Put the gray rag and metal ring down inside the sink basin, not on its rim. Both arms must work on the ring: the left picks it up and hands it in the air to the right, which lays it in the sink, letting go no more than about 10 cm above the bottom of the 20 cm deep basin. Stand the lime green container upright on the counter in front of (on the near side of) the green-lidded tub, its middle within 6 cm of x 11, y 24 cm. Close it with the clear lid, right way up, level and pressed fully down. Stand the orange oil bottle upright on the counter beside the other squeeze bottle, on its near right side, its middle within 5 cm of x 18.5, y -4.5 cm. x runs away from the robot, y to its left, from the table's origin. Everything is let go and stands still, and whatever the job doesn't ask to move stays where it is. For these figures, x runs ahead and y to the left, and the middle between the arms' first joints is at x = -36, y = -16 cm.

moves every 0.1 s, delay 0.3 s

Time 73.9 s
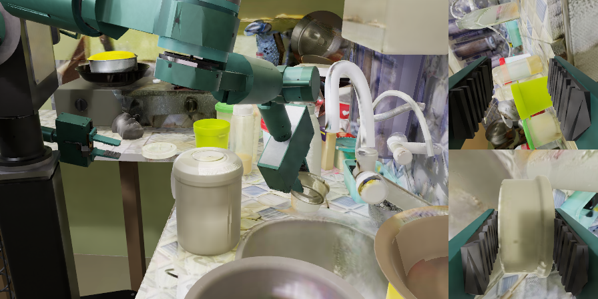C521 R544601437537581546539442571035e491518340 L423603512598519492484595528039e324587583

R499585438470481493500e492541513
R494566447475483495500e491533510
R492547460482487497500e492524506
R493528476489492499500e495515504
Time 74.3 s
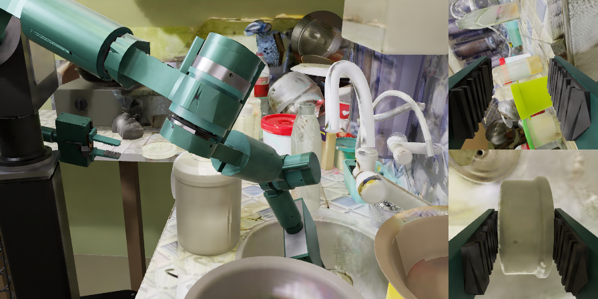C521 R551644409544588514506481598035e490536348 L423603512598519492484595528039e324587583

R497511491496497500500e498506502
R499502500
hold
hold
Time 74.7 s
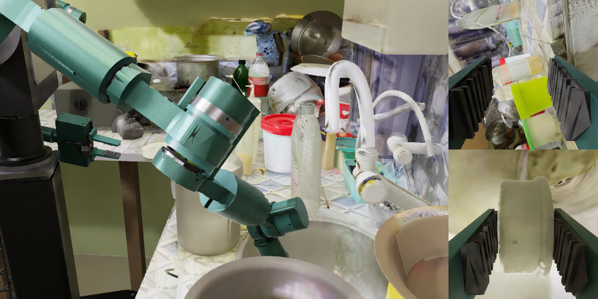C521 R548662394546589501489505599035e488545351 L423603512598519492484595528039e324587583

hold
R500500500500500500522
R500500500500500500522
R500500500500500500515
hold
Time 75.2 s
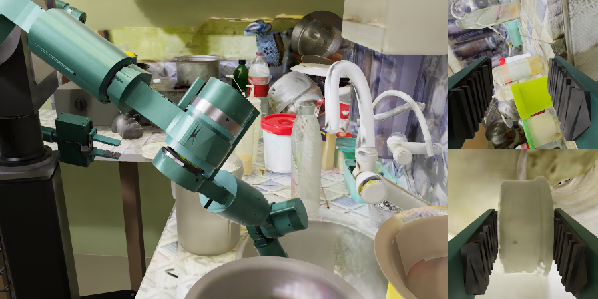C521 R548662395546589501489505599038e487545351 L423603512598519492484595528039e324587583

hold
hold
hold
hold
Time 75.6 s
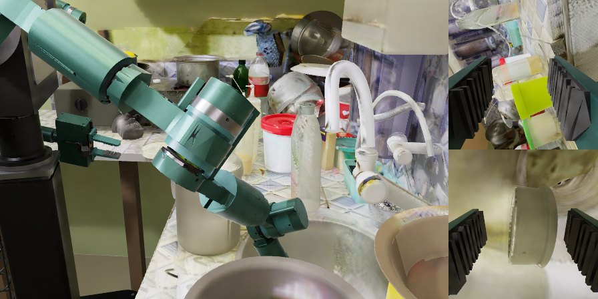C521 R548662395546589501489505599056e488545351 L423603512598519492484595528039e324587583

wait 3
R502493507503502501500e502496499
R505474524511508501500e505486497
R508449545521515503500e508474493
R506427559528519505500e510464489
R500409567532521508500e508457487
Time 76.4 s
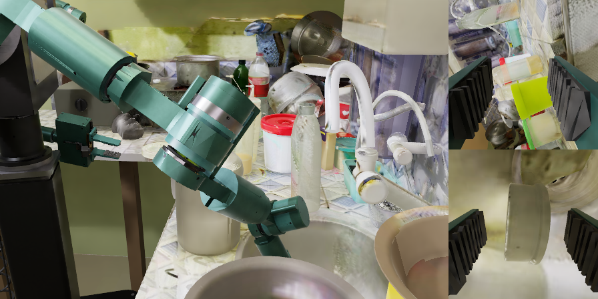C521 R548660398545589503492500600056e488543350 L423603512598519492484595528039e324587583

R491400565532520511500e505455485
R482400558530517513500e502458483
R476412547526513513500e498464484
R477430532520509511500e497472486
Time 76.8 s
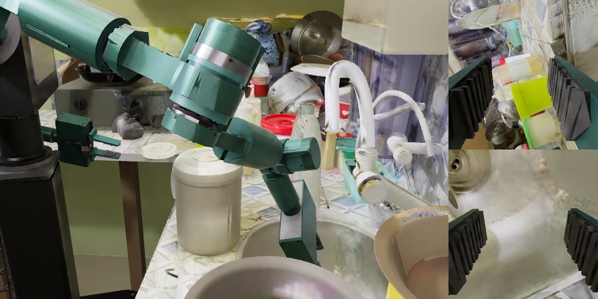C521 R549627424541586529522459589056e491529346 L423603512598519492484595528039e324587583

R484457518511505507500e497483491
R495483506504502503500e499494497
R499497501
hold
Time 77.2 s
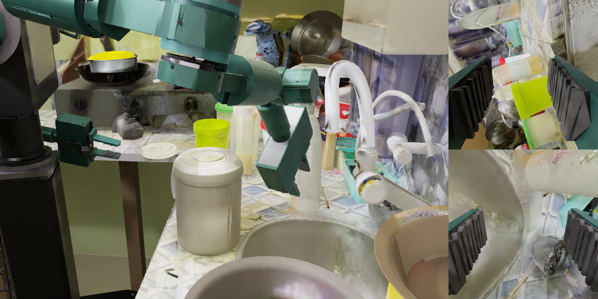C521 R541593442535578551545438565056e491515340 L423603512598519492484595528039e324587583

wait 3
L502501502e501500500
L507504506497498502500e502501501
L514507513493495505500e505503500
L521510519489494507500e508504501
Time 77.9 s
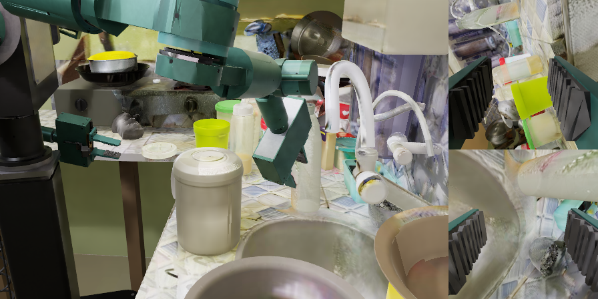C521 R540591443534578553547437563056e491514340 L423603512598519492484595528039e324587583

L526512523486492508500e510505502
L529512526483490509500e512506501
L531511527479490509500e513506502
L531509526476490509500e514506503
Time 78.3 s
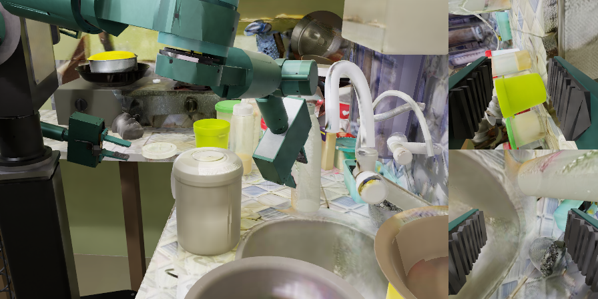C521 R540591443534578553547437563056e491514340 L430607519596526496474595515039e326588584

L531506524473489509500e516507502
L530502520471490508500e517507502
L531495517470491507500e518507502
L529489513469491506500e518506501
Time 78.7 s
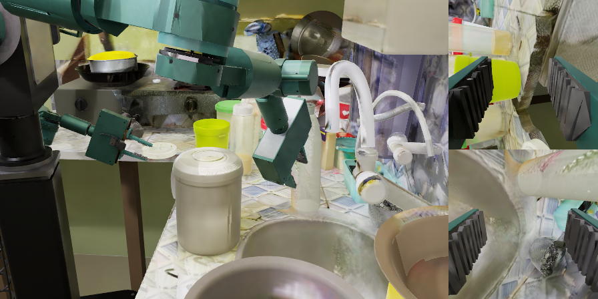C521 R540591443534578553547437563056e491514340 L443611530592540500461590479039e332591585

L527483509468492505500e518506501
L526477505468494503500e517505502
L524472502469495501500e517505503
L520468501471497501500e516504502
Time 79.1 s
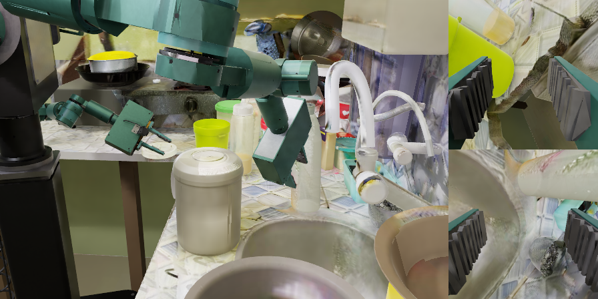C521 R540591443534578553547437563056e491514340 L456609537587548492458565437039e339593586

L517465500473498500500e514503501
L514465499475499499500e513503501
L510467499479500499500e511502502
L507472499484500499500e510502501
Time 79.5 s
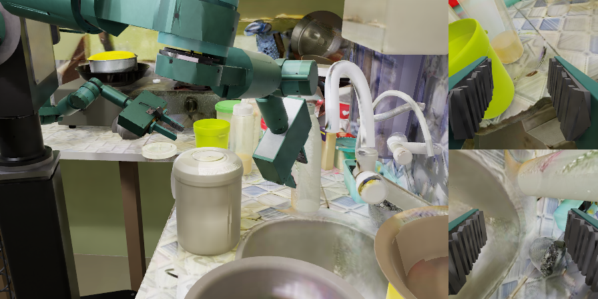C521 R540591443534578553547437563056e491514340 L465598537587545478461533414039e345595586

L505479499488500499500e507501500
L503487499493500499500e504501500
L501495500e502500500
hold
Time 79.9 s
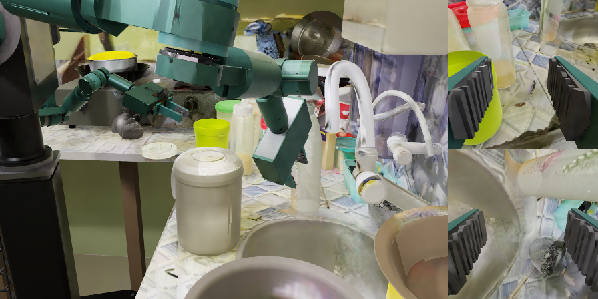C521 R540591443534578553547437563056e491514340 L469584537587535467463505407039e350596587

hold
hold
hold
L510506504501500502500e513502500
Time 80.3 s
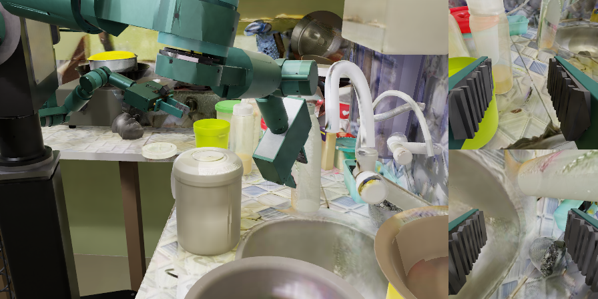C521 R540591443534578553547437563056e491514340 L470581537588533465463500407039e353596587

L530517514504500508500e540504500
L543520519505500511500e560503500
L535510514502500508500e550500500
L515502505500500503500e521499500
L503499501
hold
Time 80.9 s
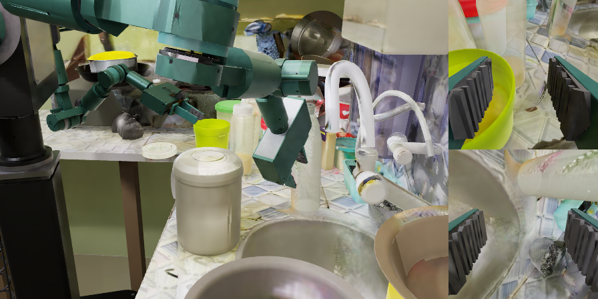C521 R540591443534578553547437563056e491514340 L482588542583544466463500407039e366598587

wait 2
L503508499e498500500
L509525497e492500501
L508529497e490501501
L503515499e495500500
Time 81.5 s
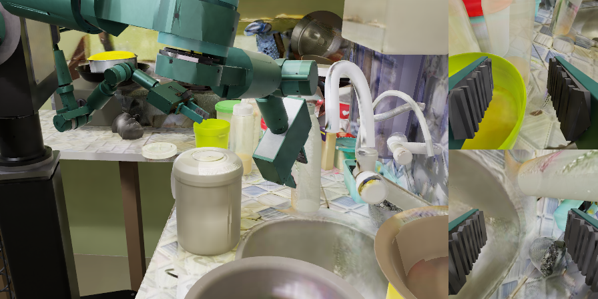C521 R540591443534578553547437563056e491514340 L485588542583545466463499407039e370597587

L501503500
hold
hold
hold
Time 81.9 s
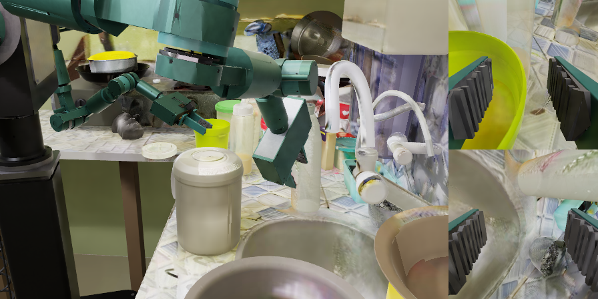C521 R540591443534578553547437563056e491514340 L487596541583545466463499407039e367598587

L500500500500500500462
L500499500500500500462
L500500500501500500471
L500500500501500500483
L500500500500500500492
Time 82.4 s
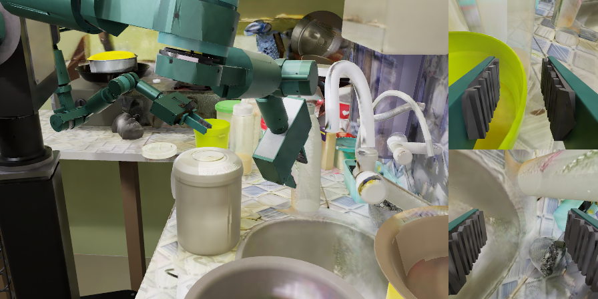C521 R540591443534578553547437563056e491514340 L487596541583545466463499407029e367598587

L500500500500500500492
L499500500500500500492
L500494500
L500488500
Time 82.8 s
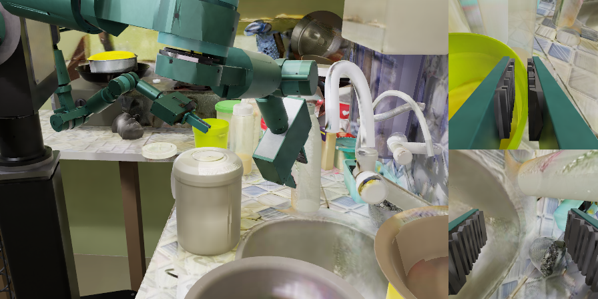C521 R540591443534578553547437563056e491514340 L487596542583545467463500407009e368598587

L500485499
L501484500
L501485500
L500485500
L500485500
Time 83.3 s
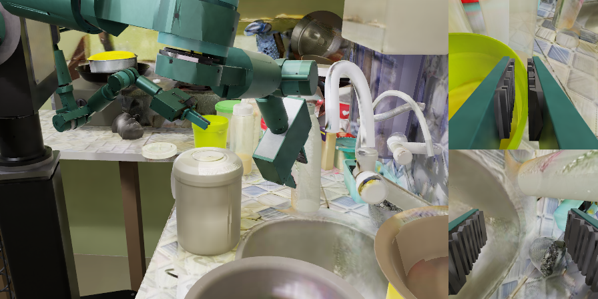C521 R540591443534578553547437563056e491514340 L487593542582546467463499407009e370597587

L501485500
L501491499
L500497499
Le502500505
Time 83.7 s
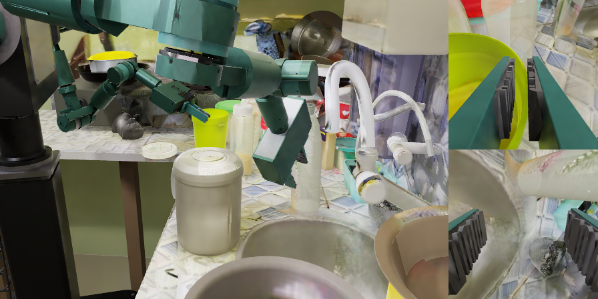C521 R540591443534578553547437563056e491514340 L487587542582546467463499407009e374597586

Le503500505
hold
hold
hold
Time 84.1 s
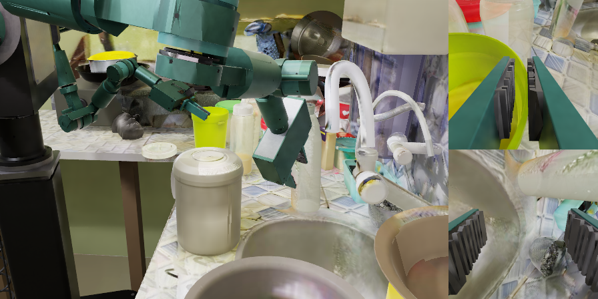C521 R540591443534578553547437563056e491514340 L487586541582546467463499407009e376597586

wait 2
L501502506500498501492e501500501
L501507520501491502492e497500501
L500512538501483503492e492501500
L498514554501477504492e489501500
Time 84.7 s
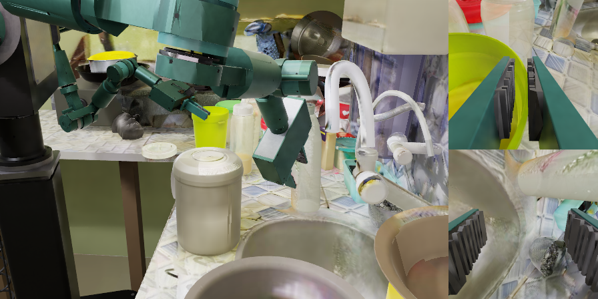C521 R540591443534578553547437563056e491514340 L487585542582546467463499407009e376597586

L494512562501473503492e488501500
L488508566502471501492e485501500
L484503563502472498492e485501500
L482498555501475497492e486501500
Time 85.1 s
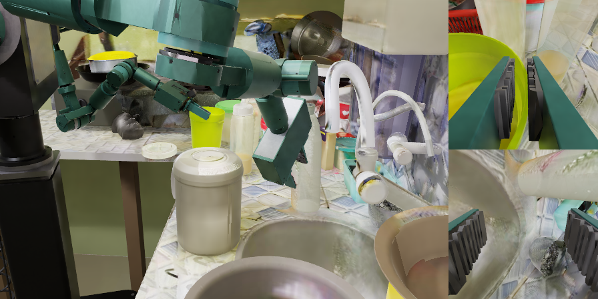C521 R540591443534578553547437563056e491514340 L487589557586550487485499401009e373597587

L484496541501481497492e490500500
L489496526501488497492e493500500
L495498509501496499492e496500500
hold
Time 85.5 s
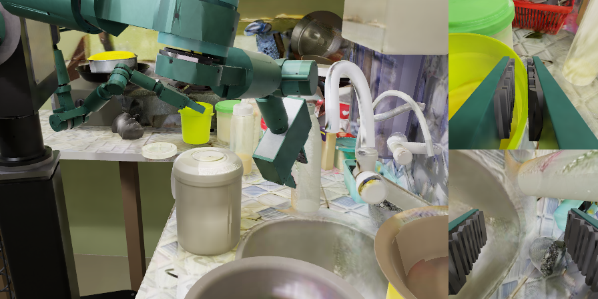C521 R540591443534578553547437563056e491514340 L481590585584548526530500405009e367597587

hold
hold
hold
L500503500
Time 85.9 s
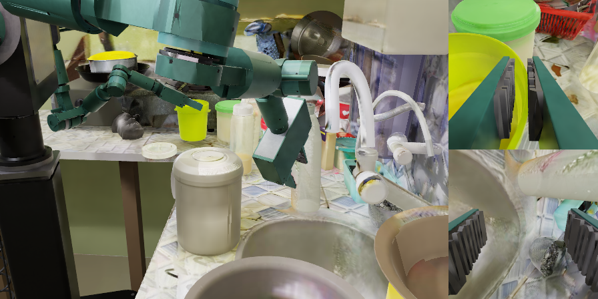C521 R540591443534578553547437563056e491514340 L479590590583546532536500407009e366598587

L500506500
L500506500
L500506501
L500505500
L500504500
L500504500
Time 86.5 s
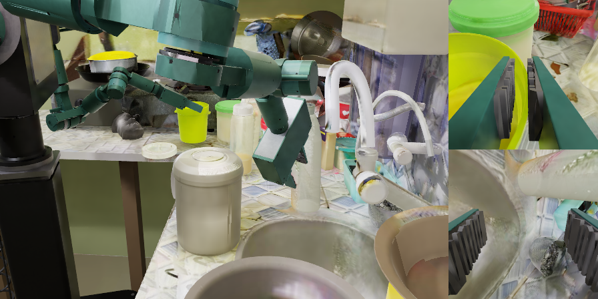C521 R540591443534578553547437563056e491514340 L479591589583546532536500407009e365598587

L500504501
L499504501
L499504500
L500504500
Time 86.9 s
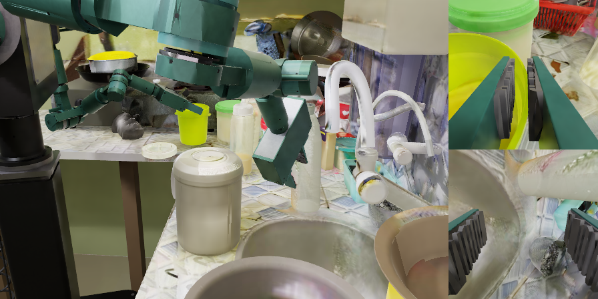C521 R540591443534578553547437563056e491514340 L479593589583546532536500407009e363597587

L500504500
L500504500
L500504500
L500504500
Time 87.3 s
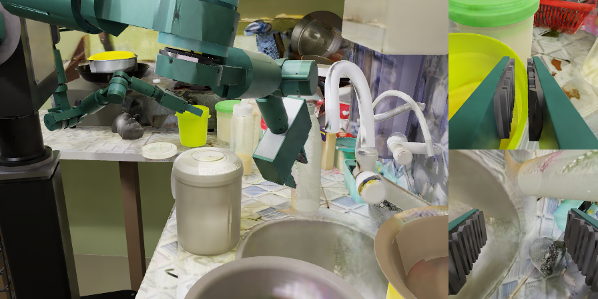C521 R540591443534578553547437563056e491514340 L479595589583546532536500407009e362597588

L500503501
hold
hold
hold
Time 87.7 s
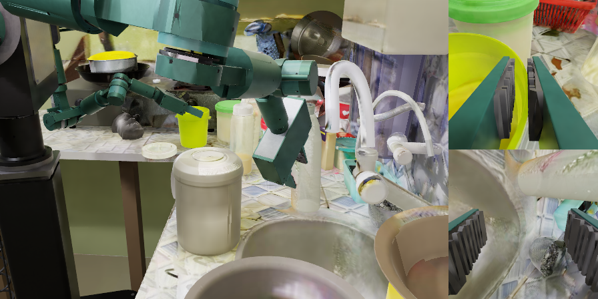C521 R540591443534578553547437563056e491514340 L479596589583546532536500407009e361597588

L499500500500499500538
L500500500500500500538
L500500500499500500530
L500500499499500500519
L498494499500500500508
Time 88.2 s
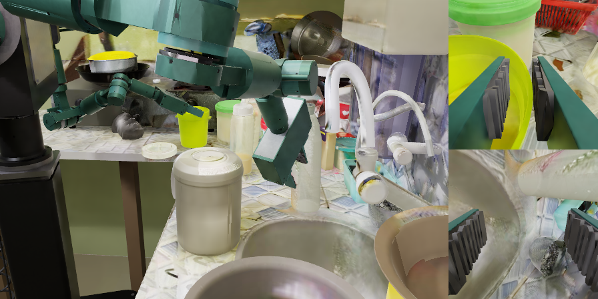C521 R540591443534578553547437563056e491514340 L479596589583545532536500407022e361597588

L497488498
L497486497
L497487497
L497487497
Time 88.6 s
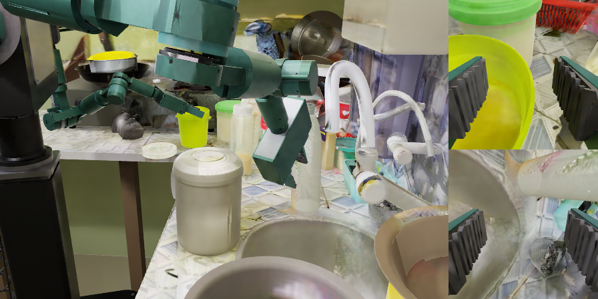C521 R540591443534578553547437563056e491514340 L479595590583546532536500407046e362597588

L497486497
L497486497
L497487497
L497488495
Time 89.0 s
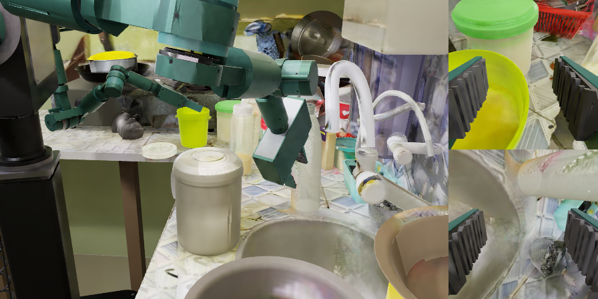C521 R540591443534578553547437563056e491514340 L477589588583546532536500407046e364598586

L496488493
L496488493e511499498
L496488493e512499500
L496487493
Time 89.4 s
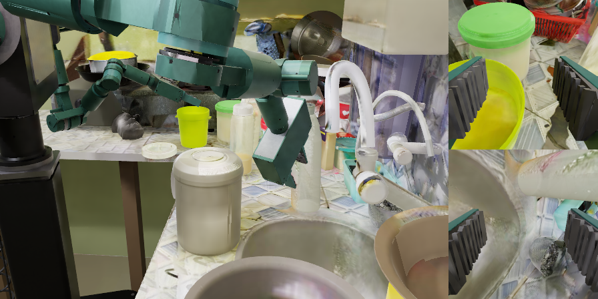C521 R540591443534578553547437563056e491514340 L476584587583546532536500407046e368597583

L496488493
L496489493
L496488493
L498493496e510499501
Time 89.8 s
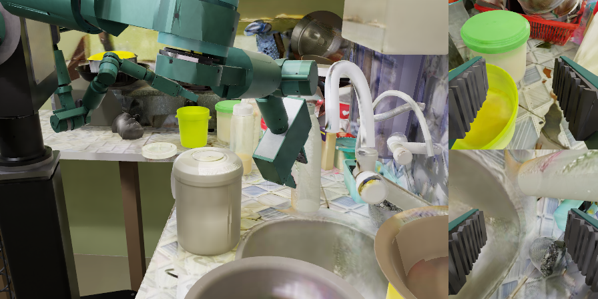C521 R540591443534578553547437563056e491514340 L474579584583546532536500407046e372597581

L500498499e506500506
hold
hold
hold
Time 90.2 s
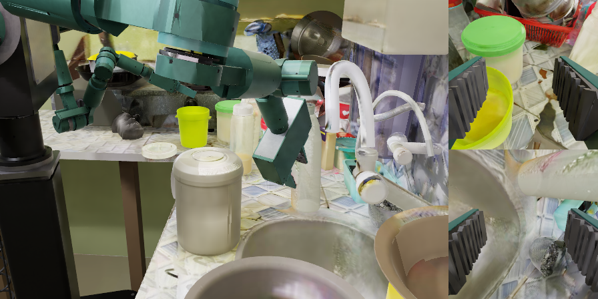C521 R540591443534578553547437563056e491514340 L473575581583546532536500407046e375596578

L497507497504501503500e497500501
L488525489515504510500e488501501
L475546480529508518500e476502503
L460558474541512524500e467501504
L446558470548515526500e462500503
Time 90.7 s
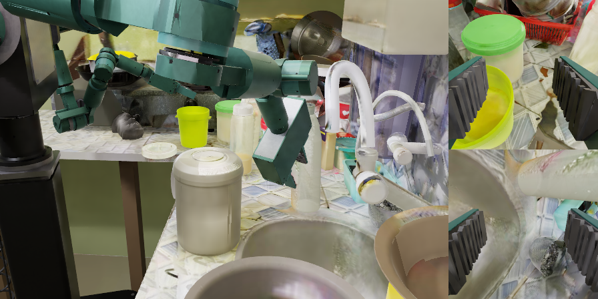C521 R540591443534578553547437563056e491514340 L471578580582547533534507406046e373597579

L437551467550518524500e459498503
L435539467548520520500e459496504
L438527469543519515500e464495503
L449516474533516510500e472495502
